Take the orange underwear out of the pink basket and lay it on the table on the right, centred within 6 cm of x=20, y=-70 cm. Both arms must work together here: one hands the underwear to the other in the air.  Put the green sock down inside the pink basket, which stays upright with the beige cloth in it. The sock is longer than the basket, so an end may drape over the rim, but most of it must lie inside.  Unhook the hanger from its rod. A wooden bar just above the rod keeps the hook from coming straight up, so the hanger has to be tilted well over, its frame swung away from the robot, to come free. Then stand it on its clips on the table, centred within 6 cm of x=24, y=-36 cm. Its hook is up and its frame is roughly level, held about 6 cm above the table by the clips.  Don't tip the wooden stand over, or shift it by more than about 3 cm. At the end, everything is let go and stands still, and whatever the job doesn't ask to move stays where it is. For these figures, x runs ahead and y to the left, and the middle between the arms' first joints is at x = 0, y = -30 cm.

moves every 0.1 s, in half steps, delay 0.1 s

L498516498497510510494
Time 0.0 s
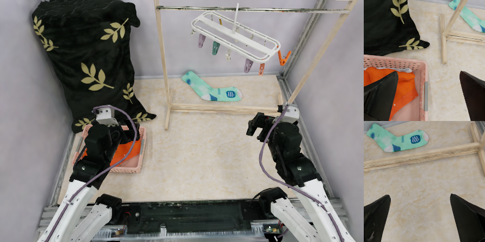C556 R572670361506529596597522488088 L443671364514526596597477492088

L496530496494520520494
L497544492489530529490
L501548490489538533494
L507548489489544535490
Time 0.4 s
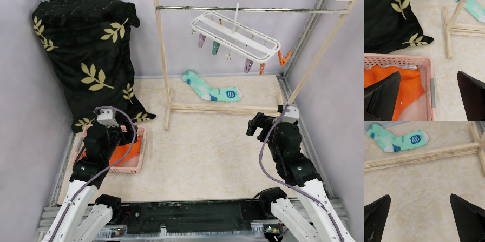C556 R572670361506529596597522488088 L440676363518531593598486486078

L509552489489546537494
L509554487489546537490
L509552487489546537494
L507552485489546537490
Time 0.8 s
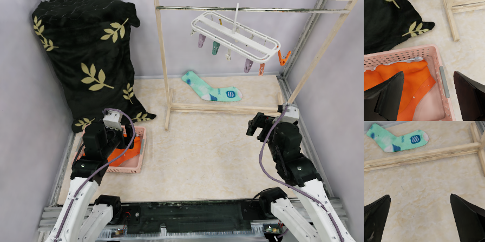C556 R572670361506529596597522488088 L440684362528541587595501469067

L505550486491546535493
L505550484491546535489
L503550484491546535493
L503550484491546535490
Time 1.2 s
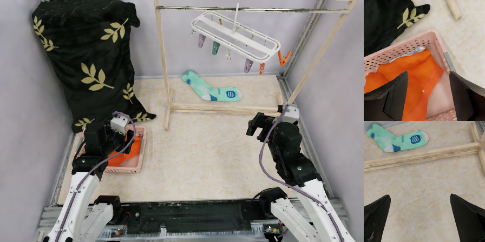C556 R572670361506529596597522488088 L440692361535552578586514452056

L501550484489546535494
L501546486491544533490
L503538486491540529494
L503526488496534524495
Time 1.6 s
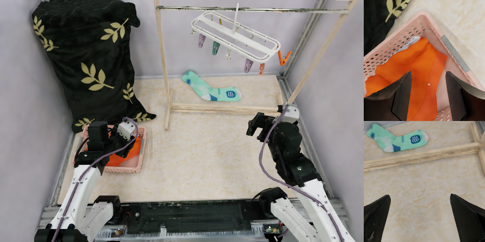C556 R572670361506529596597522488088 L439701360539565566573522435045

L503510492501524516500
L504504494501522512494
L504506496499520510494
L506512495497520510500
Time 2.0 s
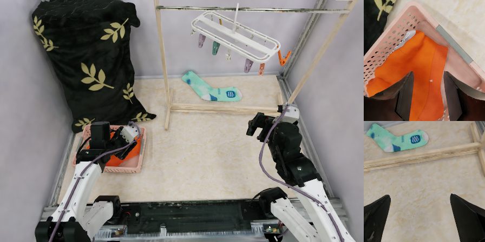C556 R572671361506529596597522488088 L438704359539569561564528429039

L506512495497520510500
L506508495497520510500
L506504497497516508500
L506500497500512504500
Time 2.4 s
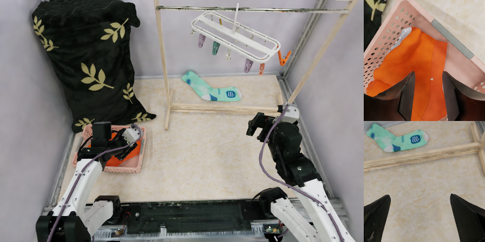C556 R572671361506529596597522488088 L438706358538572558559529425039

L506492499502510502500
L506488501502508500500
L506488499502506498500
L506488501
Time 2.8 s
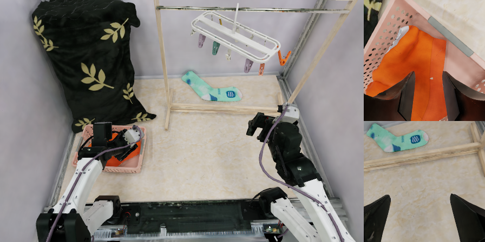C556 R572671361506529596597522488088 L438708358538573556556529423039

L508488501
L508486503
L506486504
L504488504
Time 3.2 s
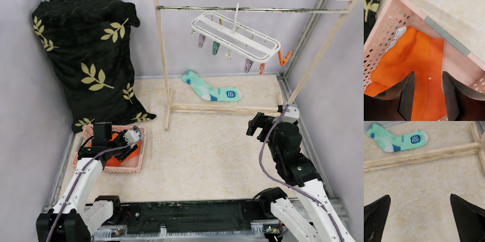C556 R572671361506529596597522488088 L439707357540573555555529422039

L502490504
L500496502
hold
hold
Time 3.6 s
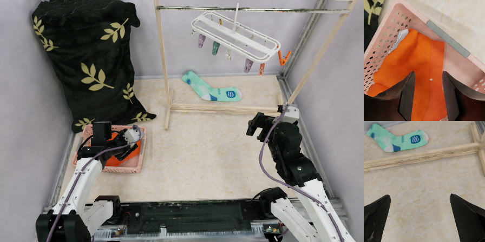C556 R572671361506529596597522488088 L439706358541573555555529422039

hold
L500528500486500501500
L500556498474498502500
L500582498460498501500
L501596494454498502500
L500582496460498503500
L500562498470498501500
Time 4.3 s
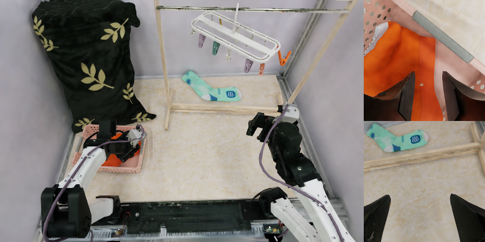C556 R572671361506529596597522488088 L439720357540584537554510417039

L500544502478498502500
L498538500482498500500
L498536500484498501500
L498536498484498501500
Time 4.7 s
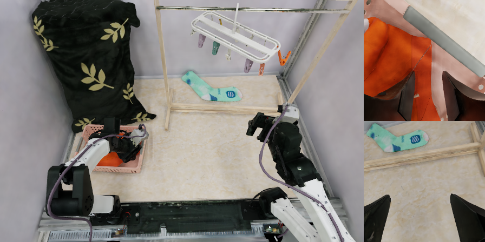C556 R572671361506529596597522488088 L439725358540587529554502416039

L499532494486498503500
L497526490488498503500
L495522486490498503462
L495520486492496503462
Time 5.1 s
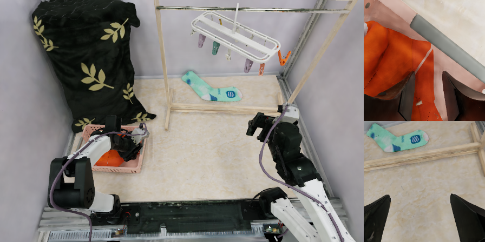C556 R572671361506529596597522488088 L440726359541587527554501416025

L496520482490498503476
L494522481490496505489
L494520481490496505489
L494518481492496503489
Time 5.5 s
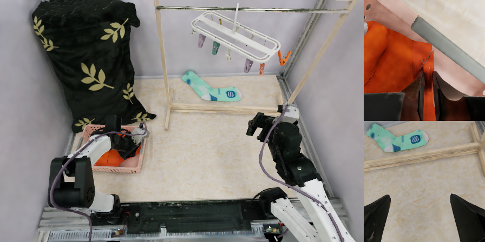C556 R572671361506529596597522488088 L440727359541587527554500416012

R484496495502486500500 L493486483508498503490
R469490487506474501500 L495454486522498502490
R469490487506474499500 L495454486522498502490
R463488485506468499500 L497432494532498501490
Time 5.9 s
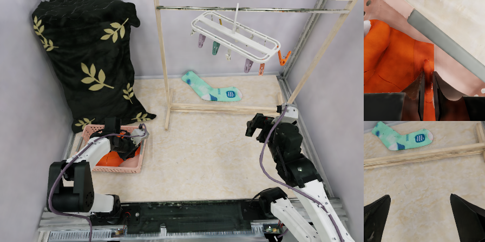C556 R569670360500528596597523494088 L439725358540586531555504417011

R459488484506464497500 L500422500538500497491
R465492487506470497500 L502436500532500497491
R465490485506468497500 L495422508529498492491
R465490485506468497500 L489420511523496488491
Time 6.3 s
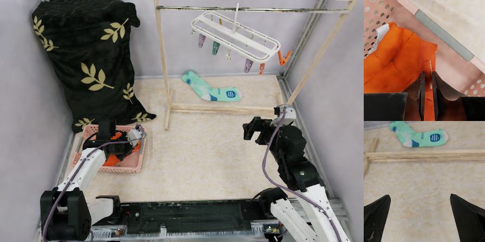C556 R565669358486525596597523508088 L439715358539580545556518419010

R463488485508466497500 L485412513521496484491
R461486483510466499500 L480388522526494478491
R459484482510464499500 L479374530526496474491
R459484484510464499500 L479376528522496472491
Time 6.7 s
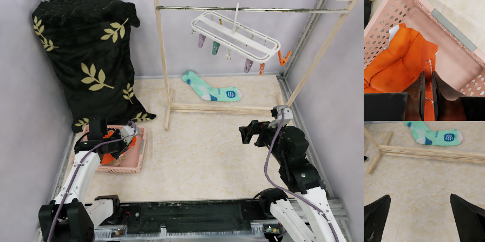C556 R560668355471524593595522524088 L434704359541574553563519425010

R469484489510474499500 L492406519518502477491
R467480489510472499500 L497410516516506477491
R465478489512472499500 L495408514516506475492
R461474489514468499500 L484388521518502473492
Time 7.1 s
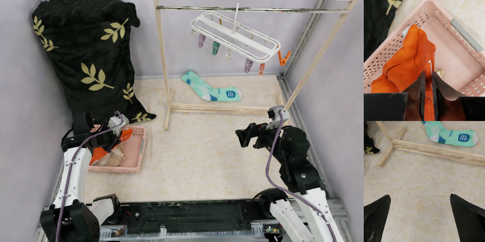C556 R555668353460523589591522535088 L429694361545568557569515429009

R471476491514474499500 L492404519520504480492
R470474493514474499500 L497404516520506478492
R470474495514472499500 L495404516518506477492
R464472495514468499500 L482388521520502474492
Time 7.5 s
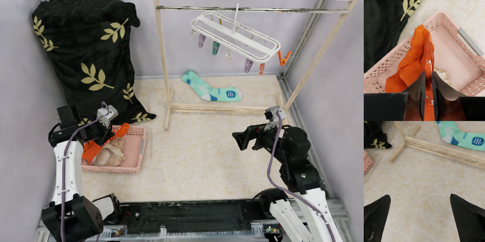C556 R551667351449521584586522546088 L425684364548563562573510433009

R470474497514474499500 L488402519522504480492
R468472497516472499500 L495404514522506480492
R466468495518472500500 L495402512520506478492
R462466495518468500500 L484384519522504476492
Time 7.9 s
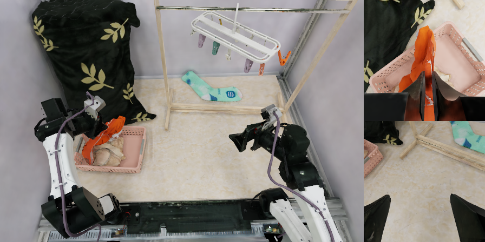C556 R548666351441520578581521555088 L420675367550557565576507436009

R472470498516474499500 L489400515522504482492
R470470497516472499500 L505398506522510480492
R468466495518470502500 L518392500520512476492
R464462495518468502500 L516376501522512472492
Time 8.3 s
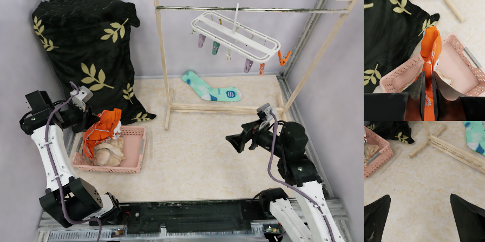C556 R543666350431519570572520566088 L416663370553550569578502438009

R462460497520466502500 L543386492520520476492
R462458497520464500500 L574404474516528477492
R460454495522464502500 L598420462514534479492
R460450495524464502500 L610434457513538483492
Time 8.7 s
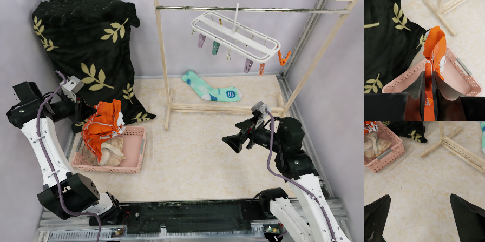C556 R539666350423518561563521575088 L418653370559543568576499434009

R460446493526464502500 L612444455513538487492
R458444492526462502500 L615448452517538491492
R466448493524470502500 L586448457519530494492
R468450493524470502500 L584452455517528491492
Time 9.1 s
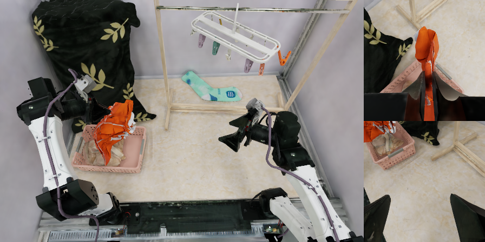C556 R534665350415516550552519583088 L433650366571541557564496423009

R468452493522468502500 L584462457513528489492
R462450495524464504500 L598468454509534491492
R468454493522472504500 L579468463511528491492
R468460493520470504500 L573466466513524491492
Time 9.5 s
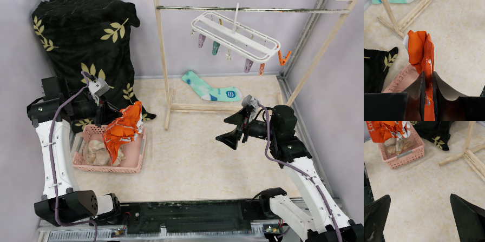C556 R530663351408514537540517590088 L447648360580540544550496413009

R469460491520470502500 L573468466513524491492
R464452493524466504500 L590468462513530493492
R472454494522472504500 L569468470513524493492
R473460492520472504500 L565470473512520495492
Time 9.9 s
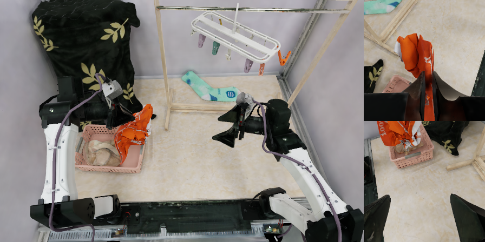C556 R526662351405513527529515595088 L459647355586539532537495407009

R471458491522470504500 L567474474512520495492
R467456491522466504500 L577474468512524495492
R472462494520472504500 L563470473513520493492
R477464492518474504500 L550468480513514493492
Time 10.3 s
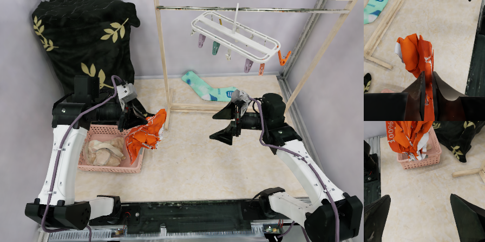C556 R522660352402512516518512598088 L470647351590539522526494404009

R479466488518476504500 L542470484513512493492
R481464490516476503500 L542472484513514493492
R483470490514480503500 L539474485513512493492
R487474489510482503500 L531474489513510493492
